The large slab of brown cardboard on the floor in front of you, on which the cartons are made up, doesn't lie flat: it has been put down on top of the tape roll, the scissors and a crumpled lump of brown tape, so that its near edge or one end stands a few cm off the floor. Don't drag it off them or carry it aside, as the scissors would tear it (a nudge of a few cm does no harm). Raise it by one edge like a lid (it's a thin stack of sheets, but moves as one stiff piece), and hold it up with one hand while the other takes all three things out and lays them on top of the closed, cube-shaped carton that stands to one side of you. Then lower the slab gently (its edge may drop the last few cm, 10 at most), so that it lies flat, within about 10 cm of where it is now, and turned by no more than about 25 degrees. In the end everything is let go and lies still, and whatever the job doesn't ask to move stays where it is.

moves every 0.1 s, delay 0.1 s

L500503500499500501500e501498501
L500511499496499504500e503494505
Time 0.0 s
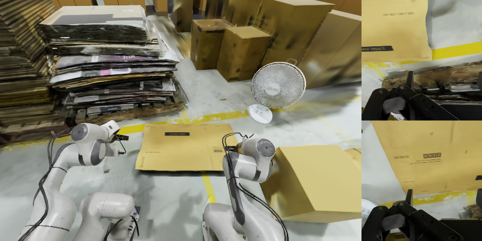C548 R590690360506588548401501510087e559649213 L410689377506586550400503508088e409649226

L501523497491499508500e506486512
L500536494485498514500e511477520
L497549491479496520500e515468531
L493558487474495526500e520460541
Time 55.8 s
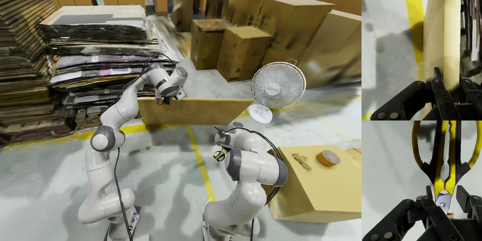C548 R602763398500600500437500578039e576628305 L474669447465586536498461592019e415651350

R501502503
R501502503
R501502503
R501502503
R501502503
R503477501500502501490
R505453499
R508431495500503500490
R510417490501503500490
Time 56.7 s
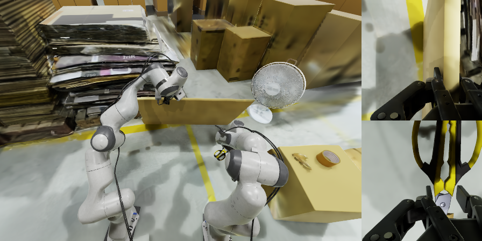C548 R604756399500600499438501579039e575627302 L474669447465586536498461592019e415651350

R512412484501503500490
R514414480501503500490
R518418476
R521422475501502500490
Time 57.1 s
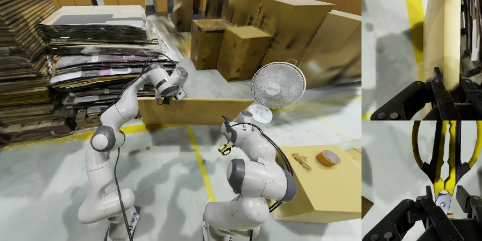C548 R608730396500600499441501581039e573623290 L474669447465586536498461592019e415651350

R524426473501502501490
R526428472
R529430470501500501490
R531432469501500500490
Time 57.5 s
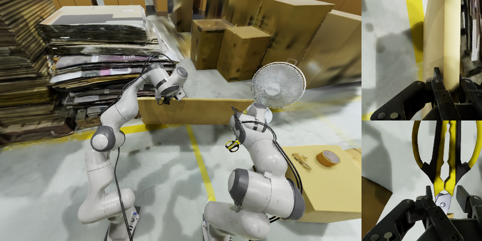C548 R616709388500600499445501583039e571622279 L474669447465586536498461592019e415651350

R534435468
R536437467500500500490
R539441465
R541443464500500501490
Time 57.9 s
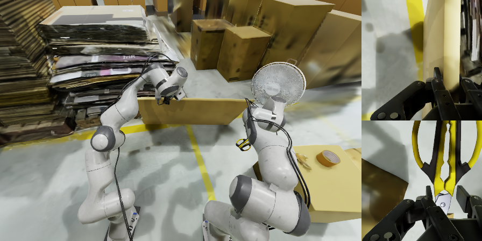C548 R629688377500600499448501586039e571621273 L474669447465586536498461592019e415651350

R544447463
R545450462501499501490
R542458466
R537465470501498500490
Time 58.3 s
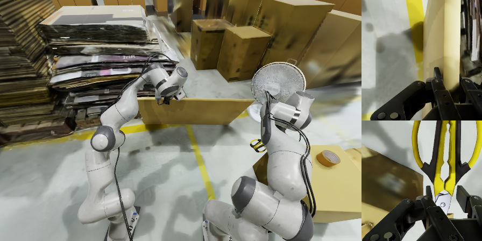C548 R643673365500600500451500587039e572621270 L474669447465586536498461592019e415651350

R533471474
R523480483500498500490
R524482484
R527483483
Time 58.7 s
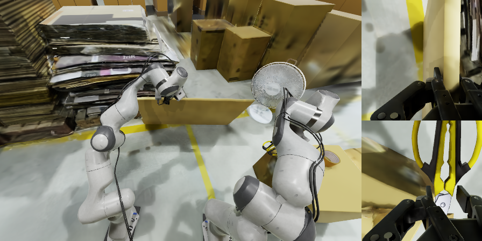C548 R651667357500600500452500588039e573621270 L474669447465586536498461592019e415651350

R533482479499498500490
R528485484
R530486482
R531486481
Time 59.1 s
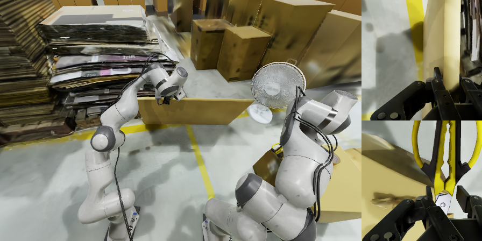C548 R658663351500600500453500588039e574622271 L474669447465586536498461592019e415651350

R535485478500498500490
R529488483
R530490482
R532491481
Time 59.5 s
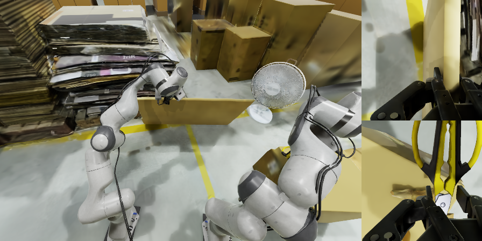C548 R667660343500600500455500589039e577622273 L474669447465586536498461592019e415651350

R536491478500497500490
R530493483
R530495483
R531497483501498501490
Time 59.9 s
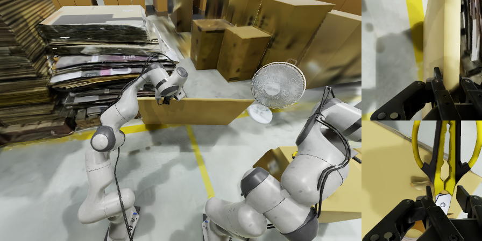C548 R676658335501600499456502590040e580622276 L474669447465586536498461592019e415651350

R536498479
R530498485502498502490
R530502485503497502490
R532505486503497501490
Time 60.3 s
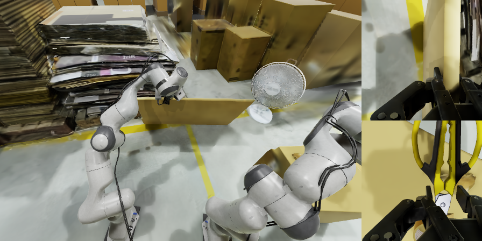C548 R686658327501600498457503590040e583623278 L474669447465586536498461592019e415651350

R535507483503497501490
R530506488503497501490
R532511488503497500490
R533516488503498500490
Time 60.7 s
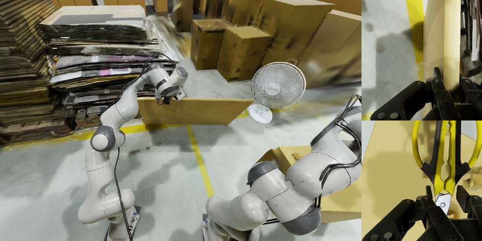C548 R693660320499600497458503591040e587624281 L474669447465586536498461592019e415651350

R537520486504498500490
R532517490504497499490
R531523492504497499490
R528529494504497498490
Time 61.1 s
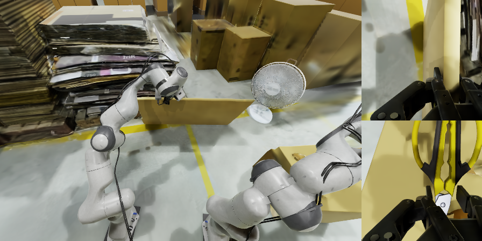C548 R701666313498600496460503591040e591625283 L474669447465586536498461592019e415651350

R528536494504498498490
R522532497505498499490
R516538500505497499490
R511542503505497499490
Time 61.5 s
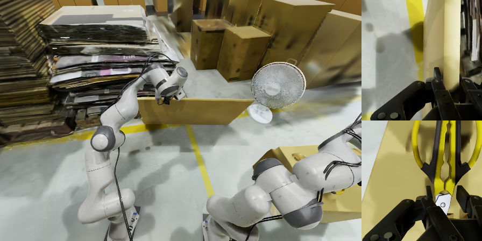C548 R707676310499600495461504592040e593626285 L474669447465586536498461592019e415651350

R508548505506497499490
R505540505506497499490
R503526506506497499525
R501513506506497498525
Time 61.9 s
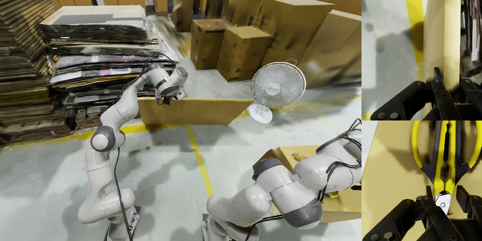C548 R708687309498600495461504592039e593626285 L474669447465586536498461592019e415651350

R501504507506497498525
R501502507506497498520
R500502507506497498511
R500502507506497499500
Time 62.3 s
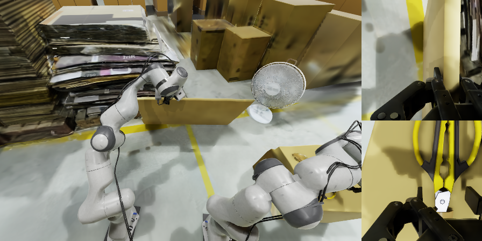C548 R709687310499600496460503592065e593626284 L474669447465586536498461592019e415651350

R499503506505497499500
R499502504503498500500
R499501502
hold
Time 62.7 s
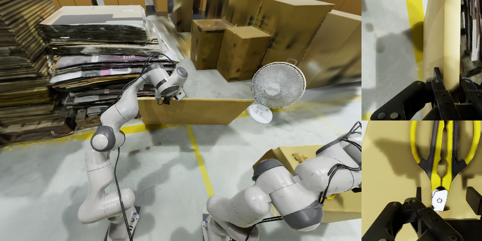C548 R708687311500600500459500591065e592626284 L474669447465586536498461592019e415651350

hold
hold
hold
R501476500
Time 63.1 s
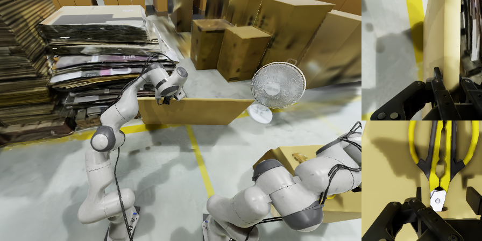C548 R708687311499600500458500591065e592626283 L474669447465586536498461592019e415651350

R501452500
R490433497500500500523
R479423494499500501522
R481443494499500501520
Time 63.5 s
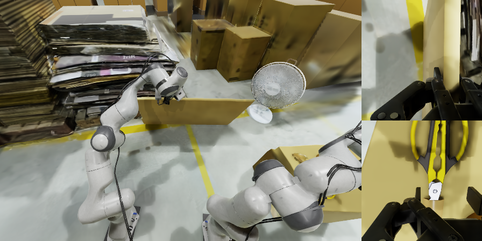C548 R707673311501600502458499591075e592625282 L474669447465586536498461592019e415651350

R487466495498500501512
R494487496497501502500
R498499497496501502500
R499501497496501502500
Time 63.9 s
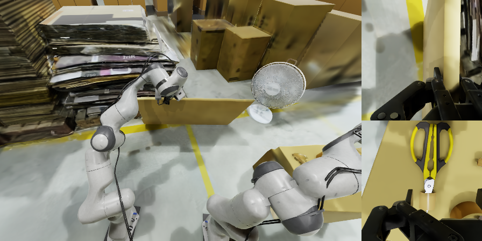C548 R704665310502600504457497590087e590625281 L474669447465586536498461592019e415651350

R499501497496501502500
R500500497496501502500
R501499497496501501500
R502498497497501500500
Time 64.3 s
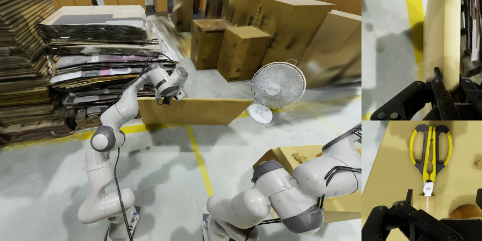C548 R703665310499600501457499590087e591625282 L474669447465586536498461592019e415651350

R502498497
R501499498
hold
hold
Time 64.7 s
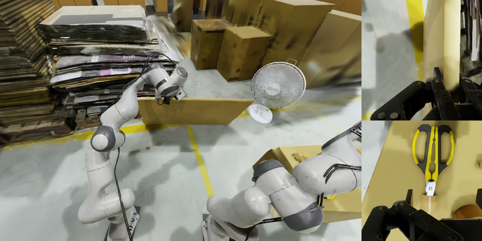C548 R704665310500600500458500591087e592625283 L474669447465586536498461592019e415651350

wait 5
L501504486503500501490
L501508471506500501490
L501512458510500501490
L499511461509500500490
